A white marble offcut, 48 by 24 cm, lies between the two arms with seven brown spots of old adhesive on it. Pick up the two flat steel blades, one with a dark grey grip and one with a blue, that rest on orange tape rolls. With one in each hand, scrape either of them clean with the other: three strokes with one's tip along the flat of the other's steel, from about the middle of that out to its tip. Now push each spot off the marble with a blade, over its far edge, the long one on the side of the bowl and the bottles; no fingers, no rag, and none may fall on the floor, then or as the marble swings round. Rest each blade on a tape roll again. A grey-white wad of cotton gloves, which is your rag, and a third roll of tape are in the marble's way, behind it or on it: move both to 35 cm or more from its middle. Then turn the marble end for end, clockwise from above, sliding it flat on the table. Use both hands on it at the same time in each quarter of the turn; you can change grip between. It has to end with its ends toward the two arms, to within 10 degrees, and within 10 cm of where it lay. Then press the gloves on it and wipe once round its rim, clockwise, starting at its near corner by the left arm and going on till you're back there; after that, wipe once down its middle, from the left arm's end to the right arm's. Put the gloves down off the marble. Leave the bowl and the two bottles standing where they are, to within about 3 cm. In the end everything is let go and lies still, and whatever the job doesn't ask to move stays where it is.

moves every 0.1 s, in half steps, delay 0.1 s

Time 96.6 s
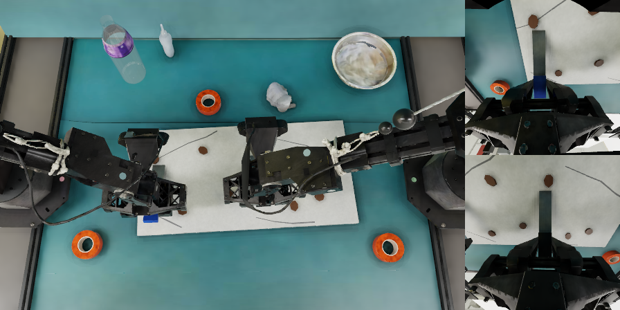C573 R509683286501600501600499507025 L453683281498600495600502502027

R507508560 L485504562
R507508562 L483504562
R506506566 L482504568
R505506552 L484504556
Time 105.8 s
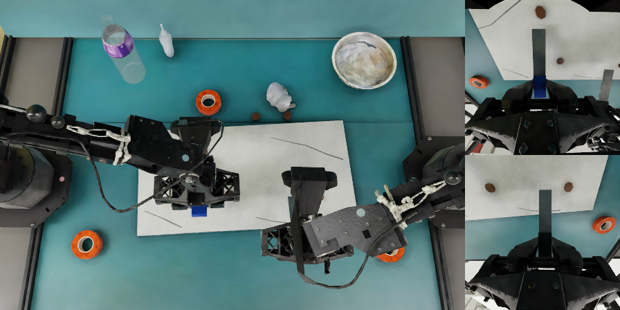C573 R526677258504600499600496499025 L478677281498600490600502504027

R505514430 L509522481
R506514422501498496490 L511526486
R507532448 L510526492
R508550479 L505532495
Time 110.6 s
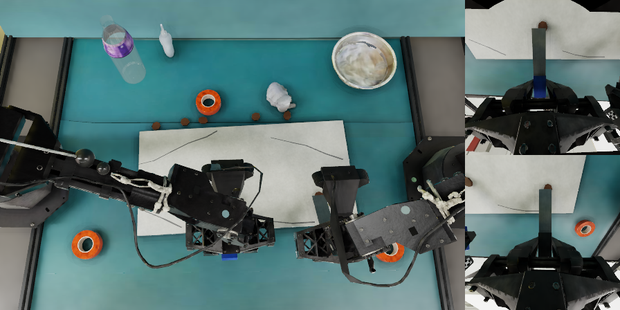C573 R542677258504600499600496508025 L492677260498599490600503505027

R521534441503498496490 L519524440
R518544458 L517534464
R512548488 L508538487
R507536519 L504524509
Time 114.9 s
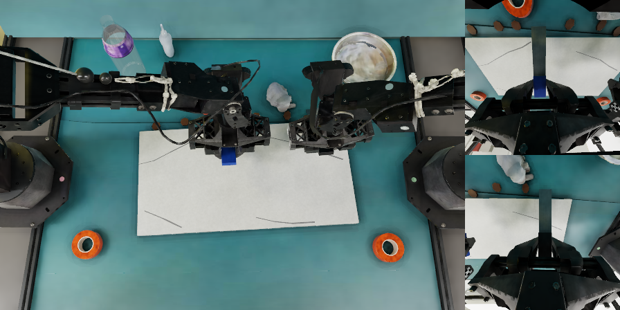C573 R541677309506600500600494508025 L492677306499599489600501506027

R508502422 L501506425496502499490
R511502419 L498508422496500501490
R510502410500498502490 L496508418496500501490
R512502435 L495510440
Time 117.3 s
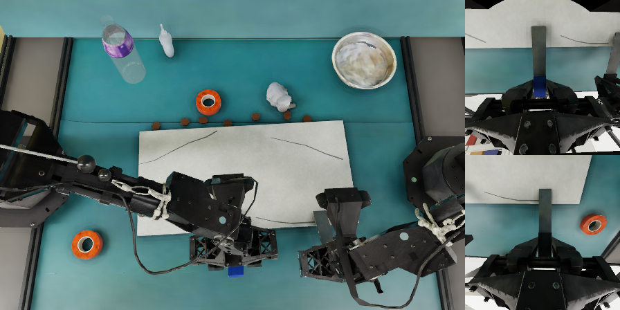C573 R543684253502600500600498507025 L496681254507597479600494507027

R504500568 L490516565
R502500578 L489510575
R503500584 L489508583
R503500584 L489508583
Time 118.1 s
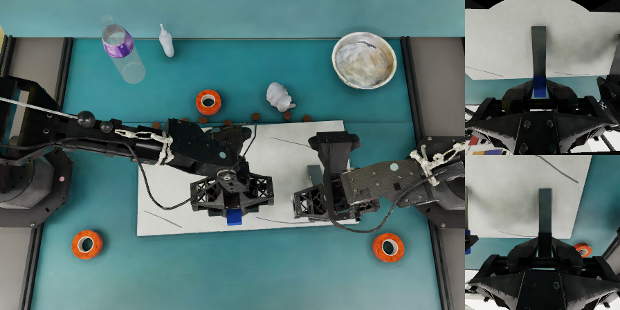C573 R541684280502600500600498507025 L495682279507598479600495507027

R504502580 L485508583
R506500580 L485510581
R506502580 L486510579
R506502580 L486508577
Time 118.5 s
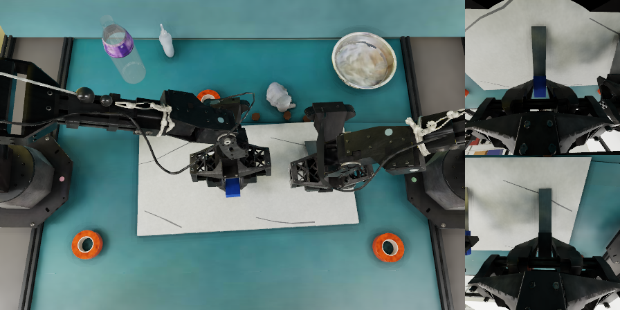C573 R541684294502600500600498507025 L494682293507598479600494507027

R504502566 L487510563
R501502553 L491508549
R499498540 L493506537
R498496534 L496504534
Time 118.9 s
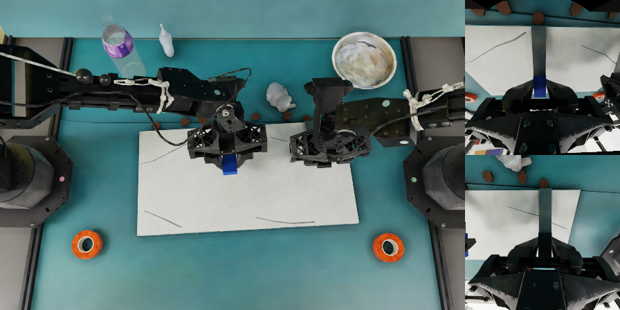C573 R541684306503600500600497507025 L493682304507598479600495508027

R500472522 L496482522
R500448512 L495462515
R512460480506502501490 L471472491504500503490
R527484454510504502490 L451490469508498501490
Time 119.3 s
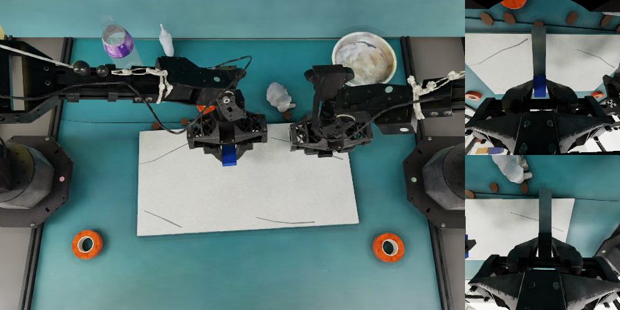C573 R541680310503600500600497506025 L492678307506597479600496508027

R530504444510500500490 L448508464508498501490
R538514438511500498490 L442518451508502503490
R544516435515502497490 L434522449508500503490
R548516427515502497490 L428524448509500504490
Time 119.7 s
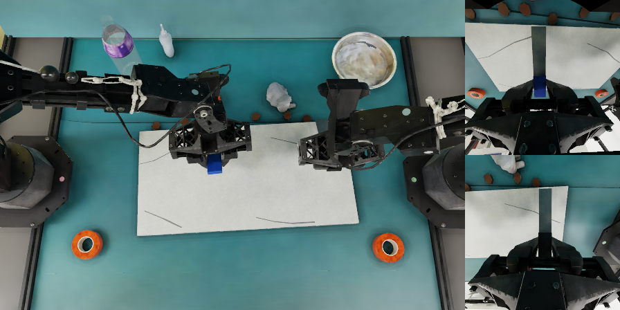C573 R546679301503600507600497501025 L484676301507598484599495510027

R550520426515500497490 L426524448509500504490
R550520428515502497490 L424526448509500506490
R551520430515502497490 L424528450511502506490
R553520432517502495490 L424528450511502506490
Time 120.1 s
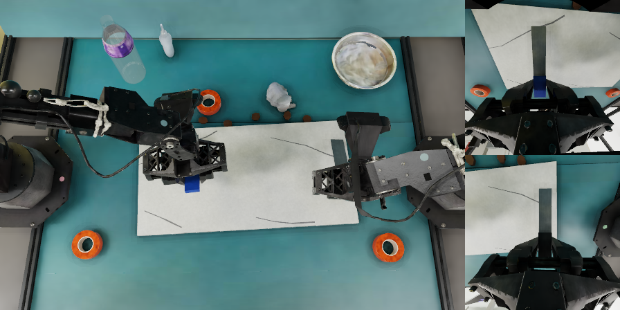C573 R552682288504599515600496497025 L472678293507599490599494511027

R555520433517502495490 L424528448509502508490
R555522433517502495490 L424530450509500508490
R554522435517502495490 L423530452511500506490
R556520437517502495490 L421530451511502506490
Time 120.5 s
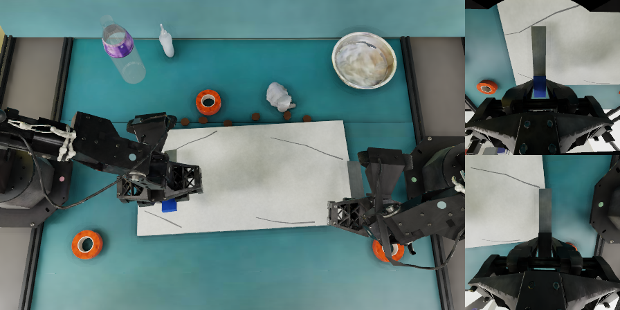C573 R559684275505597524600497493025 L461679284507600495599494512027

R554520439519502495490 L421530453511502508490
R549516434517502497490 L419530453511502508490
R549516434517502497490 L419532455513502508490
R549516434517502497490 L419532455513502508490
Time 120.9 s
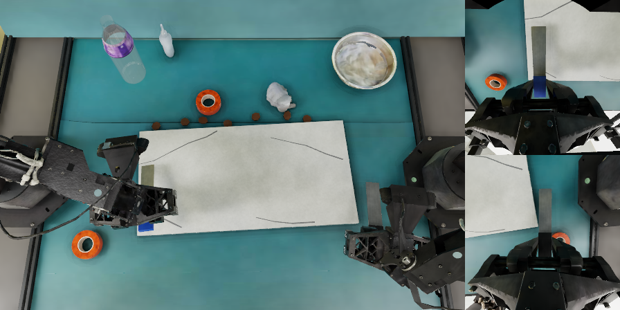C573 R567687264507594533599496490025 L450681275507600501599493513027

R543514443517502497490 L421532455513502508490
R537512452514502499490 L418532457512502510490
R536510458513502498490 L418532457515502509490
R525506474509502497490 L418530461515502509490
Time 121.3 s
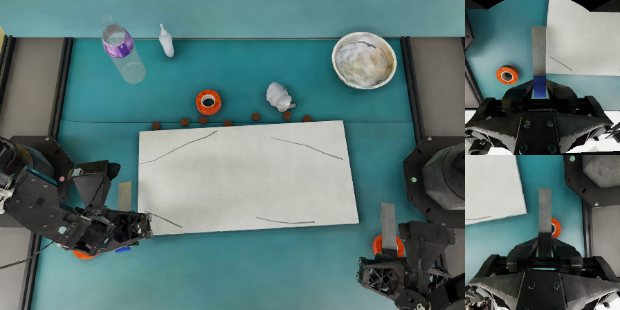C573 R573690253508591540599497487025 L438682265507600506599493514027

R514502488 L421530465515504509490
R510500502 L430528473514504511490
R508500503 L440528483515502509490
R508500503 L458526498512502510490
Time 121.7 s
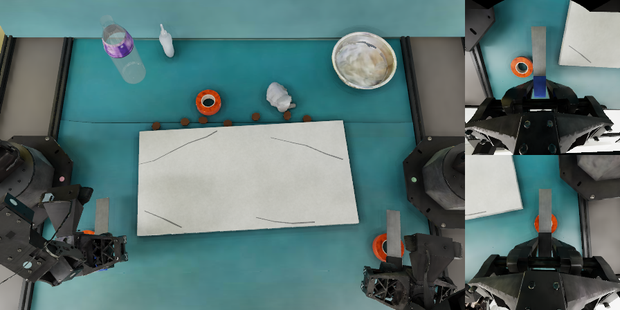C573 R575690250509590542599496487025 L428684257506599510599493514027

R507500505 L463528501512502510490
R508500503 L465526502513500508490
R508500503 L462526499513500508490
R506500503 L465526502513502508490
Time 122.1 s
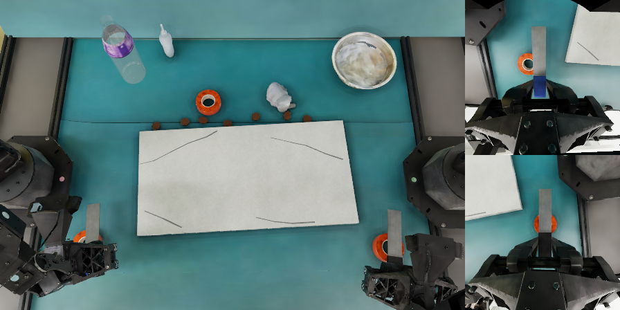C573 R575690251509590542599496486025 L424684254505599512599493514027

L471524505511502508490
L472522507511502508490
R503502505 L473524505511502508490
L473524505513500508490
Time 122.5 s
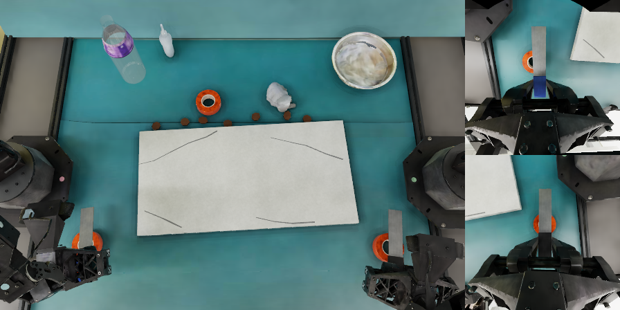C573 R576690251510590543599496486025 L421685252505599513599493514027

L476522508511500506490
L482520509509502506490
L488520510509502506490
L490520512509502506490
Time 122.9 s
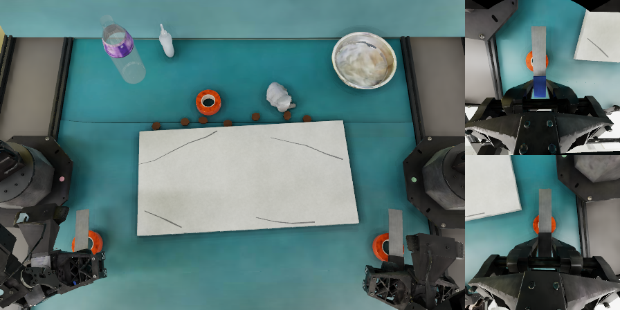C573 R576690251510590543599496486025 L419685251504599515599494514027

L489520514509502506490
L490518512509502506490
L490514510507500505490
L492510509
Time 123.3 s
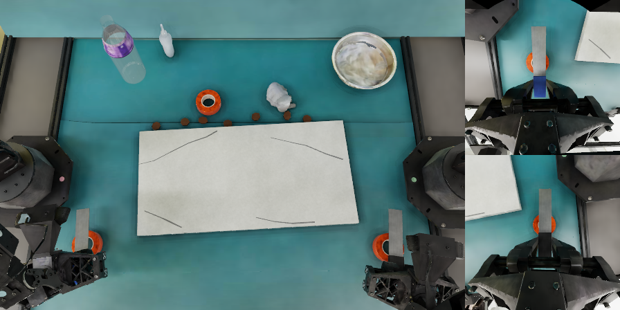C573 R576690251510590543599496486025 L418687252503599517599495513027

L495506507
L495504505
L498502502
hold
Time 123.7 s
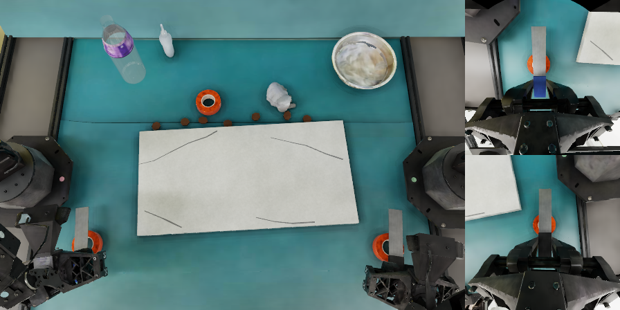C573 R576690251510590543599496486025 L418688253502598519599495513027

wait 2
R497512493498500502490 L499510496501502506490
R496524487495500503490 L500518490502502513490
R496528489 L502522488502502513490
R499524496 L506522489501500508490
R500520498 L510520492
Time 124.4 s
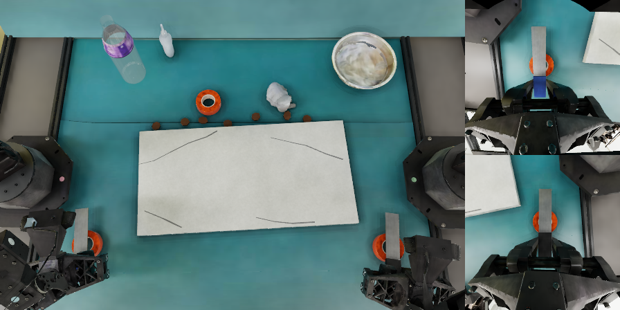C573 R575693249508591541599497486025 L416691252495598521599502512027

R500518500 L512516490
R500512500 L509508494
R502508502 L511500494
R502504502 L511500494
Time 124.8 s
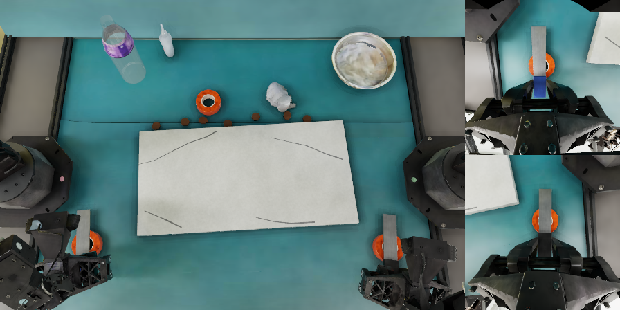C573 R575696249508591541599497486025 L416694252494597522599503512027

R502504500 L509502496
R502504502502500500524 L509502496498498498522
R502504502502500500524 L509500496498498498522
R502502502502500498519 L509500496496498497517
L507498495
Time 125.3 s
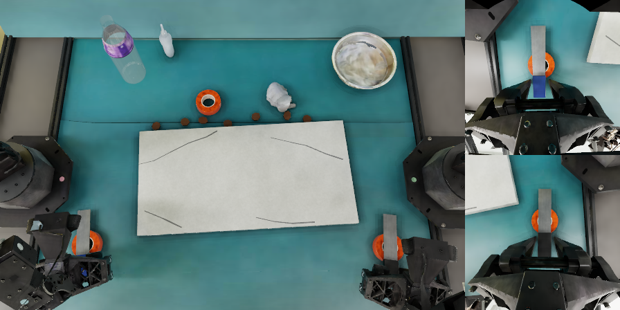C573 R576696249508591541599498486045 L416694252494597522599503512046

L505496497
L504496499
L502498498
R496476489 L503470492
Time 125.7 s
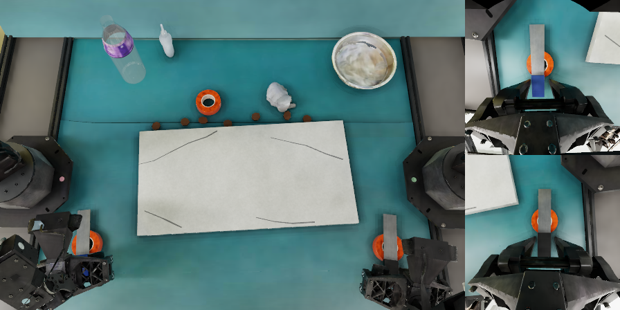C573 R576696249508591541599498486046 L417694252495598521599503513047

R494450477 L502442488
R472430495496494501500 L520428512498502500500
R456420519492486501500 L536426539498504500500
R445440545491486503505 L546448561498502500500
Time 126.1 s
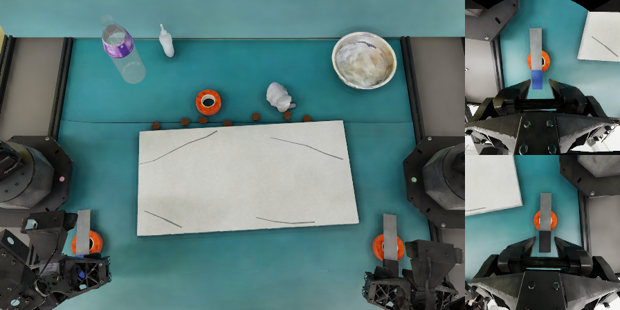C573 R574689249508590542599496490047 L419685252495598520599503512047

R443460559493490503505 L547468567496502499500
R449474570496490501500 L544484569
R451480570496488501510 L542490573498504500495
R453482569496486501510 L540492572498504500495
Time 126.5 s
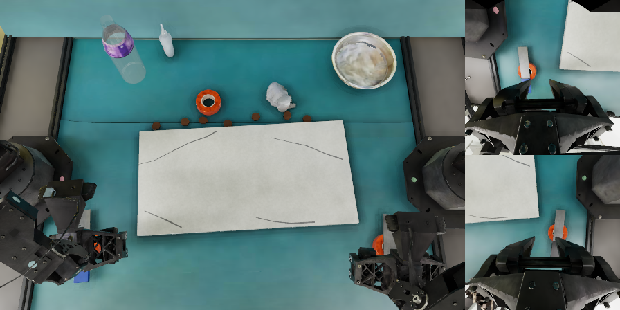C573 R565682259504592540600496498053 L428679263496599517599502510046

R453480571496488501506 L540492572
R453482571496488501500 L539494574498502500500
R452484573498488502500 L540494572496504499500
R454484573497488504500 L542492571
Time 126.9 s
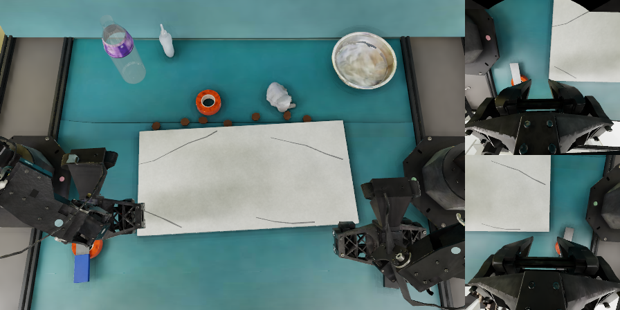C573 R558680271501593538600496507060 L436677275496599515600503508043

R454484573497486504500 L544492569496504497495
R454484575498486502500 L544494569496504497495
R456486575498486502500 L546496569
R456488575497486504500 L544498571496502499500
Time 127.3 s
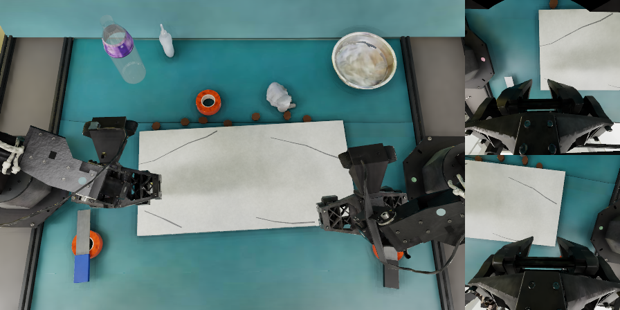C573 R550678284498593536598496517060 L443676288497599512600502505038

R456488575497486504500 L544500571496504499500
R458488578497486504500 L544502571496502499500
R457490580497486504500 L544502573496502499500
R455488579499486506500 L544504571496504497500
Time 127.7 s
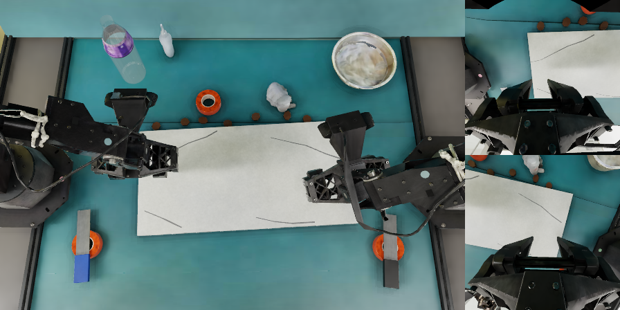C573 R544677297495594534596495527060 L450676300497600509600503503038

R452486577499486506500 L544504571494504497500
R450488576499486506500 L544504573496502497500
R449490578499486506500 L544506573496502497500
R451490579499488506500 L542506573496504497500
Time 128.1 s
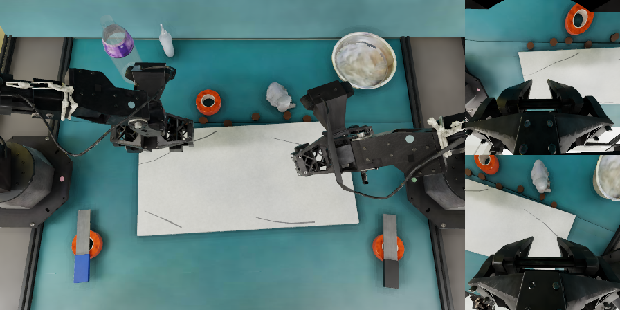C573 R539677310492594533593496536060 L457677313498600506600502501038

R453490579499488506500 L541506575496504497500
R451488581499486508500 L541506575496504497500
R451488581499486508500 L539508574496502497500
R453490581499486508500 L538508572496504497500
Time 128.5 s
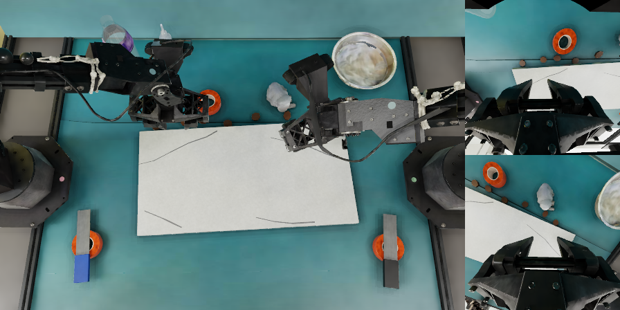C573 R534677321489595531589496544060 L463679324499600504600501499038

R456488575501488508500 L537506568
R462488566501490508500 L532504557496502497500
R463486556501492508500 L526502545
R470486543501494508500 L521498532
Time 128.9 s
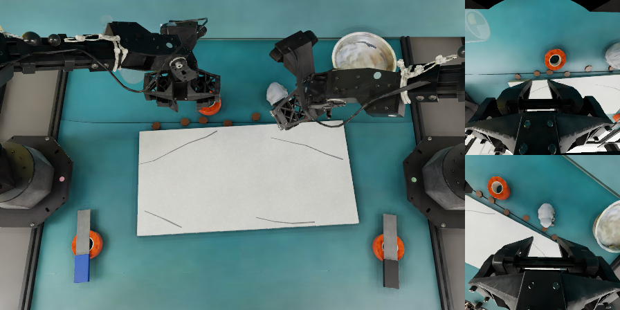C573 R528678334486595528585497553060 L469681337499600501600501498038

R473486536501496508500 L517498528501504496500
R476486532503496507500 L516498523
R476484530503498507500 L516496523
R476482530503498507500 L515494521
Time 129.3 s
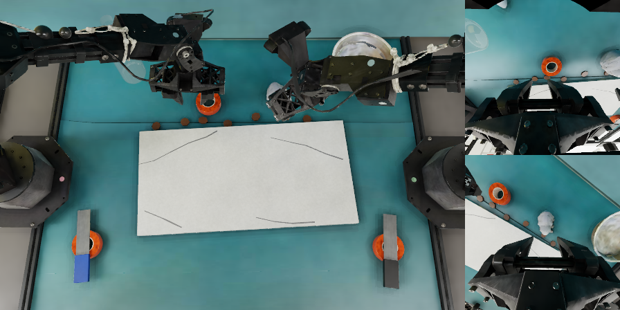C573 R526678339484595527583498556060 L471682341499600500600501497038

R477482528503498507500 L513496519500502498500
R479484529503498507500 L513494519
R479482529503498509500 L513494519
R479482525503498509500 L512494514
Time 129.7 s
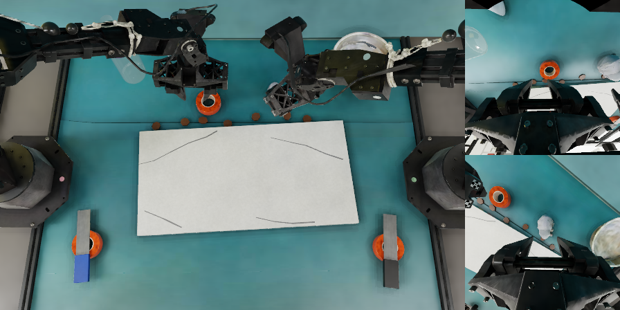C573 R525678342484595527582498557060 L472682344499600499600501497038

R482482519503498509500 L509492508
R483482515503500507500 L505494505
R483482513503500507500 L506492503
R483480513503500507500 L508492503
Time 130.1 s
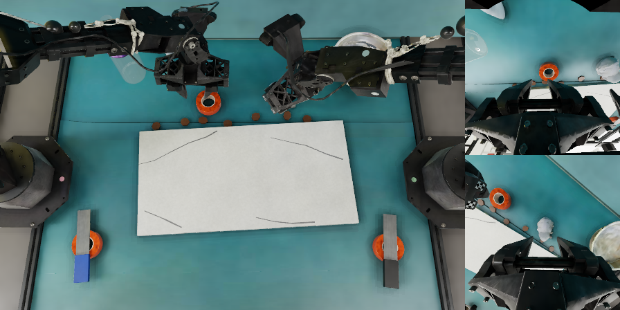C573 R524679343483595527581498558060 L473683345499600499600501497038

R486480512503500507500 L508492503
R490486508 L506492503
R493488507 L504494503
R495492505 L502496500
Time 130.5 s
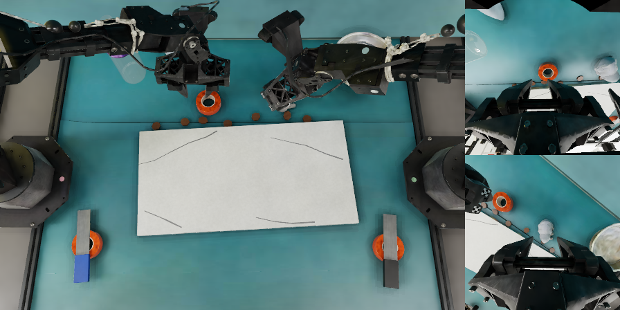C573 R523677344481594527582499558060 L473682345500600500600500496038

R498494502 L502496500
R498496500
R500496500 L502496498
L502496500
hold
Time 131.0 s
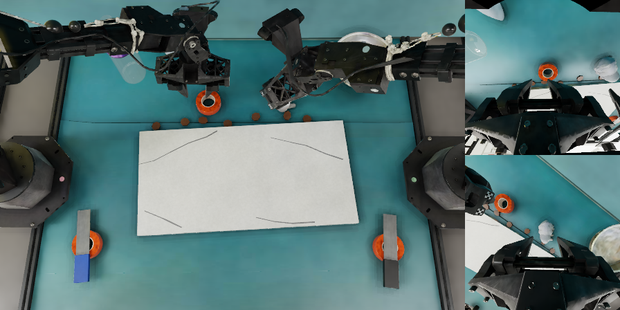C573 R523677345481594528582500558060 L473682345500600500600500496038

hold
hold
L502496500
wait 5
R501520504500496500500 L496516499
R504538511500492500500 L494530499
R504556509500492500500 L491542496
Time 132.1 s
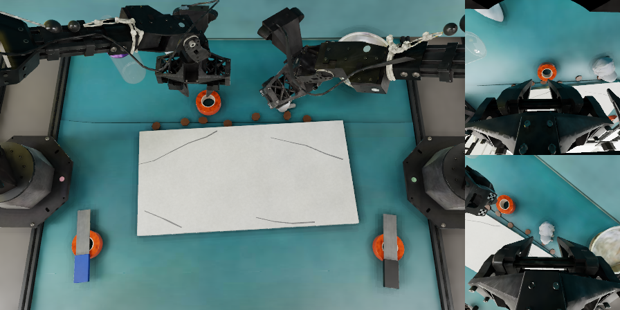C573 R522677345479594528580500560060 L474682346501600500600499496038

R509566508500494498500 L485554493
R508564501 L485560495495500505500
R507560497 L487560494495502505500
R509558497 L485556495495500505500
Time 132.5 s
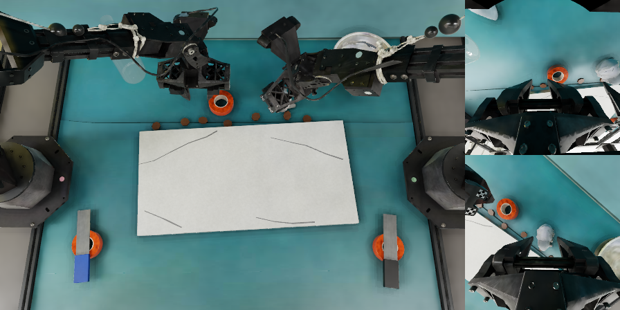C573 R522685347477593528578501563060 L474687346503600501600497496038

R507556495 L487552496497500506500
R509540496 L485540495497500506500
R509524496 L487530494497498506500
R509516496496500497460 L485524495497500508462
